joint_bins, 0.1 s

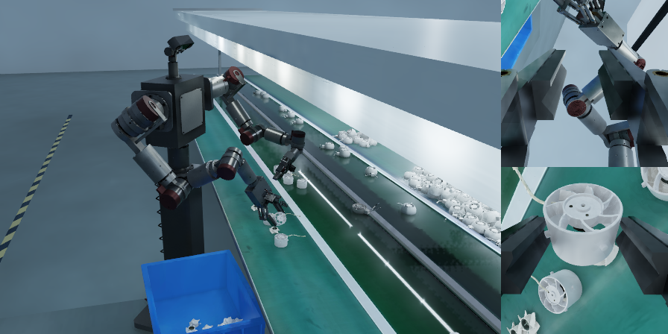R joints 130 -92 -63 -85 12 101 18, 495 -213 77, 36 40 -84, -24 -83 -50, 51. L joints 48 89 -82 -45 -102 69 -13, 422 22 169, 0 -100 -1, 31 -1 95, 25. Camera 934 -1742 871, -32 88 -34, 94 34 0

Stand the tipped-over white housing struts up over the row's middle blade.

119 127 122 119 130 119 121 124 128 128 128 128 128 128 128 80
